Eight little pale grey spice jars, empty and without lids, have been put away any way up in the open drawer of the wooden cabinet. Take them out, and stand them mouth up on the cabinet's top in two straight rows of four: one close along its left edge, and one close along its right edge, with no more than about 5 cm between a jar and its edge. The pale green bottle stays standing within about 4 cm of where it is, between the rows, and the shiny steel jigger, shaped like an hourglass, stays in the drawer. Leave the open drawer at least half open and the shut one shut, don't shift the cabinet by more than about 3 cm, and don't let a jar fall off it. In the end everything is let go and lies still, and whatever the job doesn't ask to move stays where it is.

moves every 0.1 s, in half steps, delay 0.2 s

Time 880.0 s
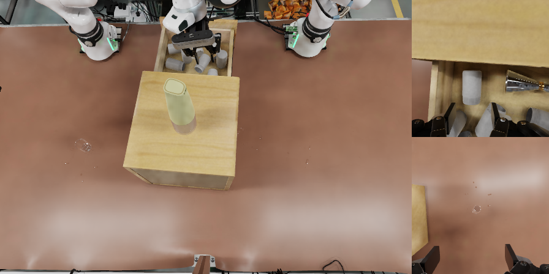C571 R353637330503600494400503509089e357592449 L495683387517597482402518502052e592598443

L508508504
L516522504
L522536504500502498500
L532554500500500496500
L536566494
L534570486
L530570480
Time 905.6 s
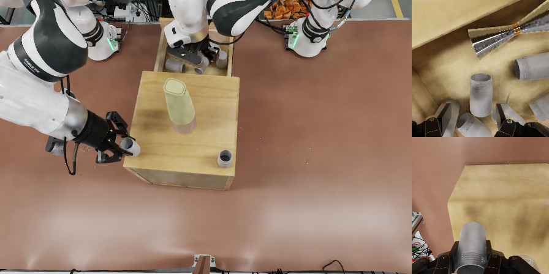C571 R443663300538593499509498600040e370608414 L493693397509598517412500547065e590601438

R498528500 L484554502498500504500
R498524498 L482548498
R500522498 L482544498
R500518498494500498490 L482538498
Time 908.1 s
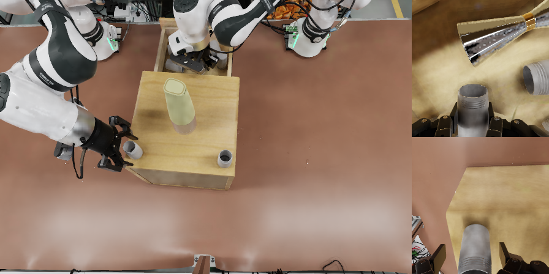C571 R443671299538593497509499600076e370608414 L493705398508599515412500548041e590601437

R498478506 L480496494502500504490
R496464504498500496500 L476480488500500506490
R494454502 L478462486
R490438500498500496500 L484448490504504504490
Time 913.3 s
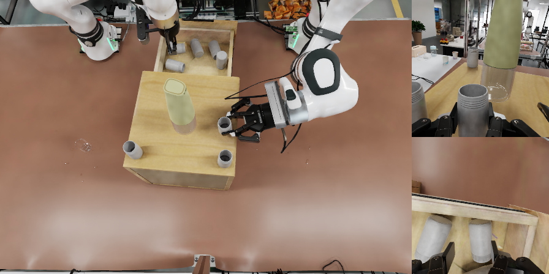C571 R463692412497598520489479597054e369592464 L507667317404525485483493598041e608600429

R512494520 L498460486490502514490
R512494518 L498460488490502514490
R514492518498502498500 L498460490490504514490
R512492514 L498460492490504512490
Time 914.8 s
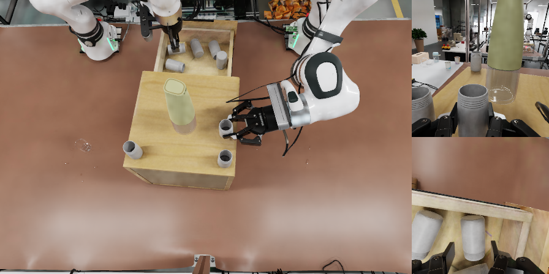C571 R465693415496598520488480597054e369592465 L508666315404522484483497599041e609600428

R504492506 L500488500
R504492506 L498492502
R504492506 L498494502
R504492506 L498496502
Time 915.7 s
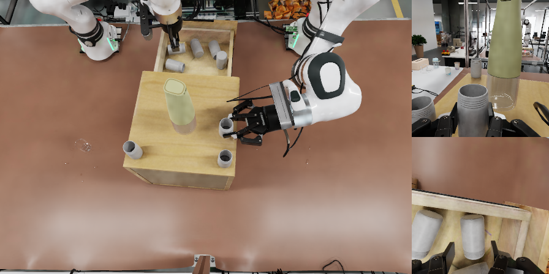C571 R465692415497598519489481598054e368592466 L507662314403518484484499599041e609600428

hold
hold
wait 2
R498506498 L500506502
R496510498 L502512502
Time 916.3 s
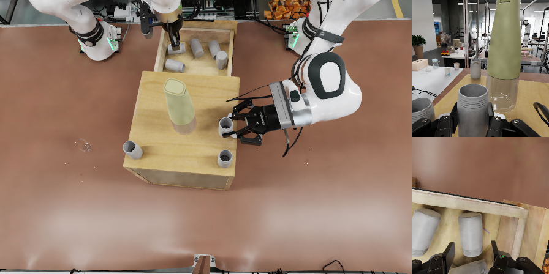C571 R465692416497598519489481598054e368592466 L507662314403517485484499599041e609600428

R496522496502496502500 L502520504
R494532494 L502526504
R498540494500492502500 L504534506
R500544492500490500500 L504536508
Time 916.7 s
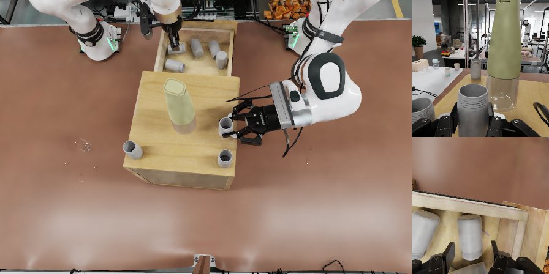C571 R464693416497598519490480597054e368592466 L507662314403517485484500599041e609600427

R504544492500490500500 L504534508
R506544492500490500500 L504532508
R508540494502490500500 L504526506
R510538494502492500500 L504524506
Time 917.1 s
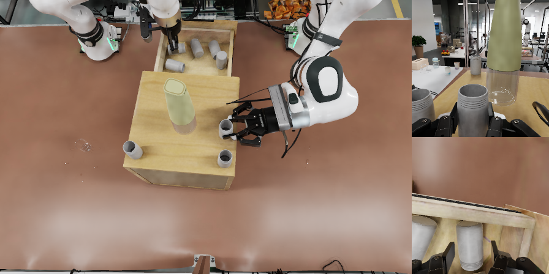C571 R463697417496598519489481598054e368592466 L507666314403517484484500599041e609601426

R512534494502492500500 L504520506
R512532494500492500500 L502518506
R512528494500492500500 L502516506
R512524494500492500500 L502514506
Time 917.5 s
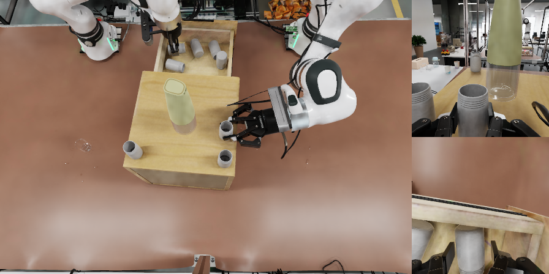C571 R463702417497598519488481597054e369592465 L508669314403517484484500599041e609601425

R512520492500492500500 L502512506
R512518492500492500500 L502512506
R512516492500492500500 L502510506
R512516492500492500500 L502508506
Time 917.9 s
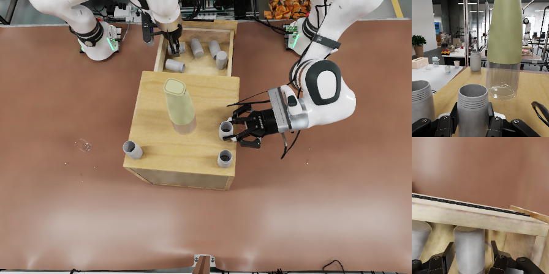C571 R464703417497598518488482598054e369592465 L508669314403517484484500599041e609602425

R510514492502492500500 L502506504
R510514492502492500500 L502506504
R510514492502492500460 L502506504500500500535
R510514492502494500460 L502506504500500500535
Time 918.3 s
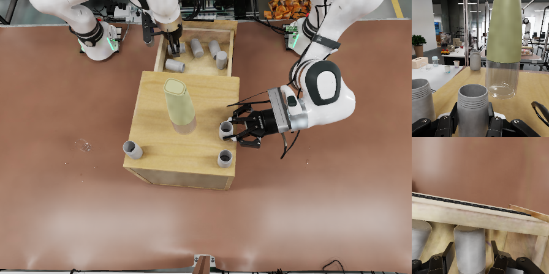C571 R464703417498598518488482598054e369592465 L508670315403517485484499599041e609602425

R510514492502494500460 L502506504500500500535
R510514492502494502460 L502506504502500500528
R510514492502494502460 L502506504502500500514
R510514492502494500460 L502506504
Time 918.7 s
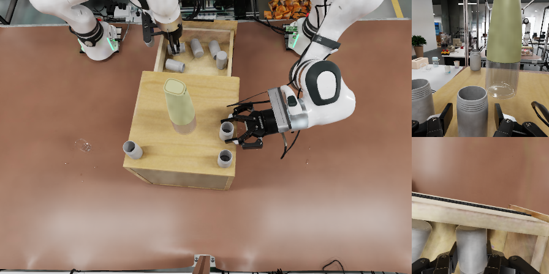C571 R464703417498598518488482598040e369592465 L508670315403517484484500599068e609602425

R510514492502494500490 L502506504
R510514492502494502490 L500506504
R510514492502494500490 L500506504
R510514492502494500490 L500506504
R510514492502494502490 L500506504
R510514492502494500490 L500504504
R510514492502494502490 L500504504
R514506492502494500490 L502500504
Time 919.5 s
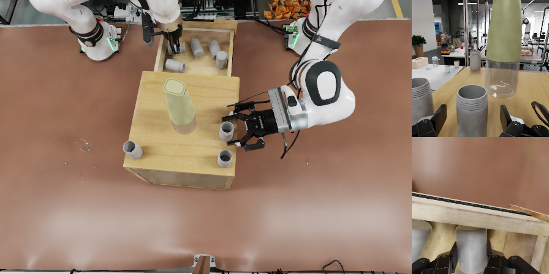C571 R464703417498598518488482598040e369592465 L508670315403517485484499599076e609602425

R518498490500494500490 L504496506
R526482486500494498490 L510488510
R534464482498494496490 L516482514498502498500
R534448484500494496490 L530474520
R530436486500494498490 L542466526
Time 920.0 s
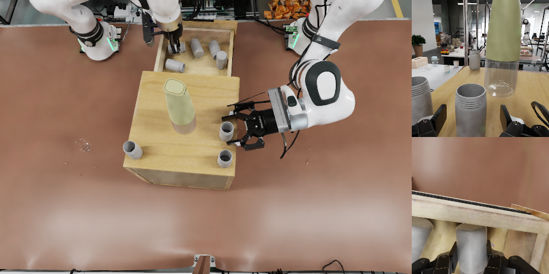C571 R465702417498598517487483598040e369592465 L508670315403517485484499599076e609601425

R516434494504496496490 L552458524496504494500
R504432498508498492490 L558452518494508490500
R502426490510500482490 L558458526494516480500
R502420480512500472490 L554464536496522472500
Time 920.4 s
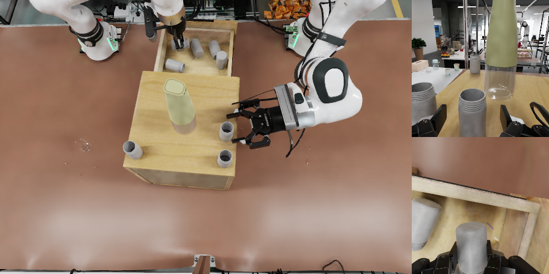C571 R469695416501599517486483598040e369592466 L512666316402515485485501599076e611600428

R502416460512502464490 L544474552496526466500
R498416444512504460490 L534478560494528462500
R492442454508502470490 L522484548496520470500
R488452446506502470490 L516490552494520470500
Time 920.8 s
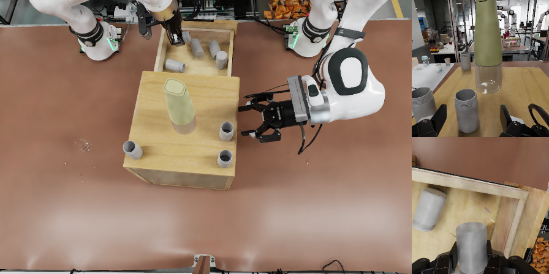C571 R471685414514597522486480597040e366592469 L518662319403524493495506600076e613598432

R490456442506502468490 L514498560494522468500
R492464444506502470490 L512500556494520470500
R490464430504504468490 L506498562494520470500
R490466422502506466490 L500500568492522468500
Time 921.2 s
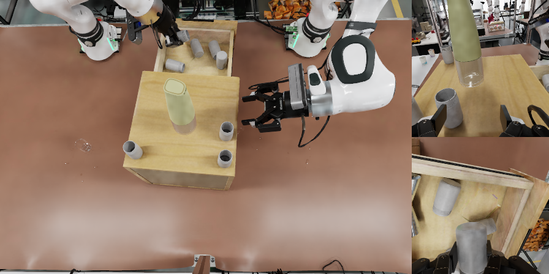C571 R471676406532591526486478596040e363592471 L521661327407536504508510599076e613596436

R490470426500504468490 L500502564492520470500
R486474420500506468490 L496504568492520470500
R486476414500506468490 L494508572490520470500
R486480416500508468490 L494510570490520470500
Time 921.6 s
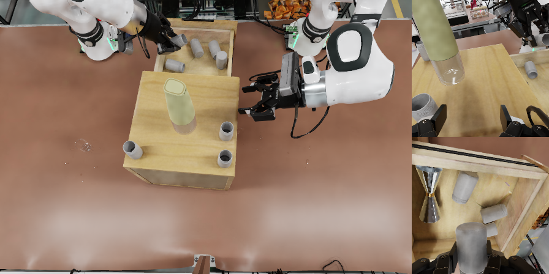C571 R470669394550583526486478597040e361591470 L520662337414549514523513596076e613595440

R487486410498508468490 L492514574490520470495
R487492404498508468490 L492516576490520470495
R489498404498508470490 L492518574488520470495
R489504398500508470490 L490520576488520470500
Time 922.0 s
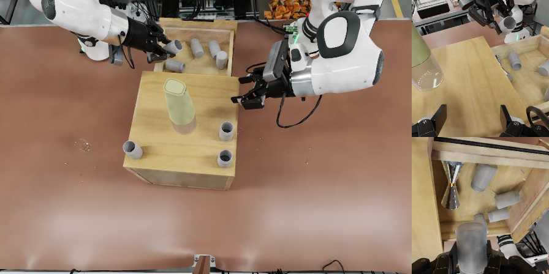C571 R467664383565572522488481597040e360591468 L517664347422559522536514592073e612594443

R489508394500508468490 L486522576486520470500
R489510394498508468490 L486522572486518470500
R487514390498508468490 L484524572486520470500
R485514388496510470490 L482526570484520470500
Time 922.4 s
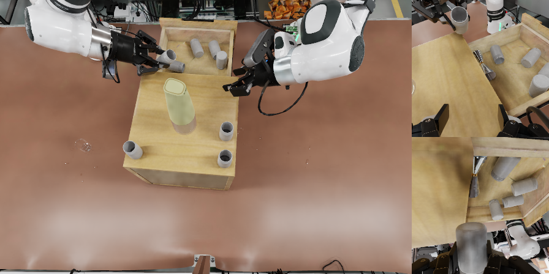C571 R464661371578560517491483598040e360591464 L512667358432568528550514586070e611593446

R487514392496508470490 L480528566484518472500
R485514390496508470490 L478530566482518472496
R485516390496508468490 L474534566480518472500
R483518394496506468490 L474532560478518472500
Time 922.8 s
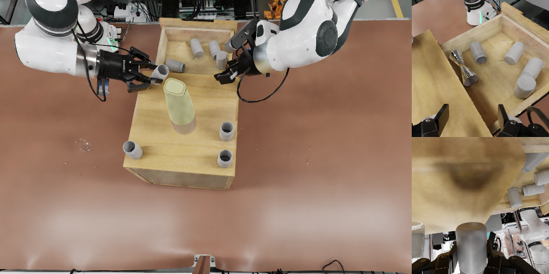C571 R460661357588547509496487599040e361591457 L507672370445576533563512577070e609593448

R481522396496506470490 L472534560478518474500
R479522396494506470490 L470534558478518474500
R479522400494506470490 L468536554478516474500
R479518408492506472490 L464538554478516476500
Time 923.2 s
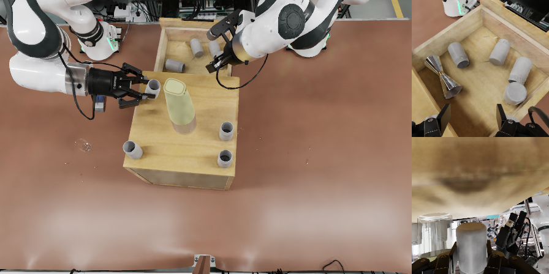C571 R456661344595532502501489599040e362592449 L502678382458584535574509567066e607593450

R478518414492504474490 L460540554476518478500
R478516420490504476490 L458544552478518478500
R480514430490504478490 L456542554478518478500
R482514438490502480490 L454540554478518480500
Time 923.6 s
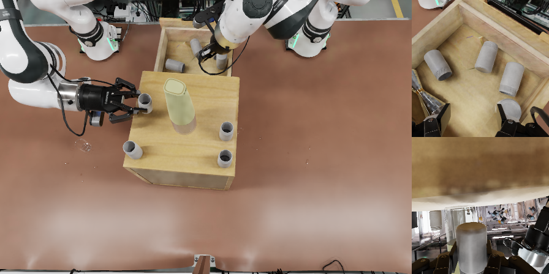C571 R451661332598517496506493600040e363594440 L497683394472590532582505557066e604593451

R486514446492502484490 L452532548478518484500
R488514454494500486490 L454524544478516486500
R492514462494500490490 L458518534480512488500
R494514468494498492490 L462512526482510492500
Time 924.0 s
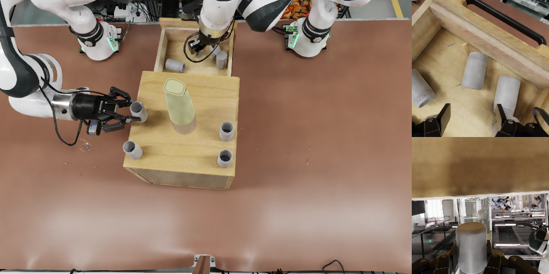C571 R448660325599507492509496600040e363596434 L492690406485595528589500547066e601594451

R498516474496498494490 L466506512484506494500
R500518478496496494490 L470504506484504496500
R500520480 L472502502486502498500
R500520482 L472500502486502498500
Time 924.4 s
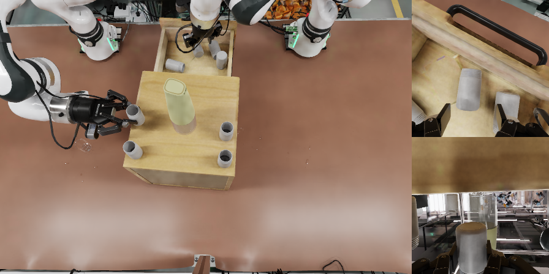C571 R446659323599503490510498599040e363597433 L489693413492597525592497540066e599594451

R500520480 L474500500486502498500
R500520482 L474498500486502498500
R502522482 L474498494488500500500
R502524484 L474496494488500500500
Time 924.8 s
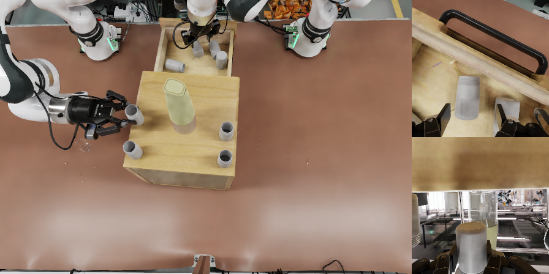C571 R446658323600502490510499600040e363597432 L488694416494597523593497537066e599594451

R504524484 L474494494488500500500
R504524484 L474494494488498500500
R504524484 L474494492490498502500
R502524484 L476492488490496502500
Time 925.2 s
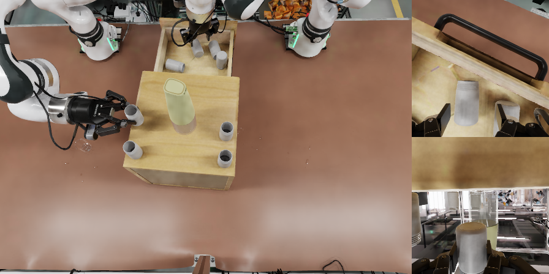C571 R446658323600502490510499600040e363597432 L488694418496598521594496535066e598594451

R504524484 L478494484490496502500
R502524484 L478494482490496502500
R502522488 L478494482490496502500
R502518490 L478494484490496502500
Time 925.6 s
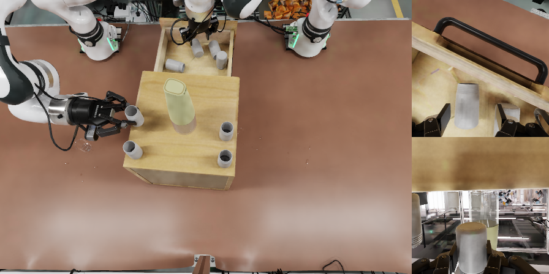C571 R446659322600501491509499600040e363597431 L487694419496598521594496535066e598595451

R502518490 L478494484490496502500
R502516490 L478494484490496502500
R502516490 L478494484490496502500
R502518492 L480494484490496502500
R502518492 L482494488494498500500
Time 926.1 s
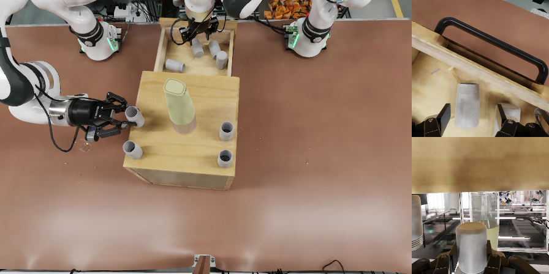C571 R446659322600501491509499600040e363598431 L487694419496598521594497535066e598595451

R502518492 L488496492
R502518492 L492498490
R500518492 L494498492
R500518492 L496498492
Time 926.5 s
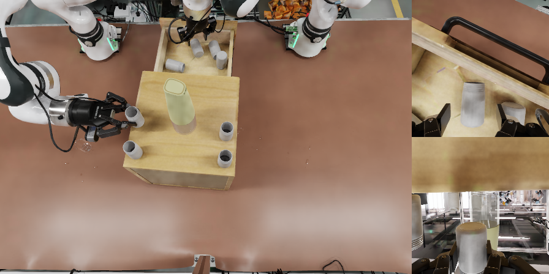C571 R446659322600501491509499600040e363598430 L485694418495598518593498536066e597595451

R500514492 L498496492
R500508496 L498496492
R500504498 L498496492
L498496494
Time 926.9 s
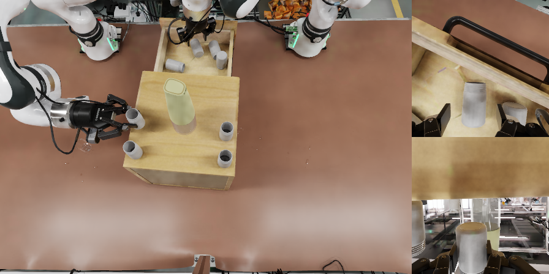C571 R446661321600501491509499600040e363598429 L485694418495598518593498536066e597595450

L498496494
R500504500 L498496494
R500504500 L500496494
R500504500 L500498496
